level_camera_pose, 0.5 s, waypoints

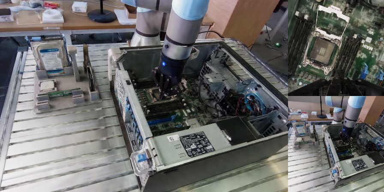R 118 428 419, 0 100 -1, 64 -1 -77, 0. Camera 504, 9 72 69, 99 -12 0
R529607355500600499564499423000

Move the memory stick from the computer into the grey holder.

R534605328503599490524490404018
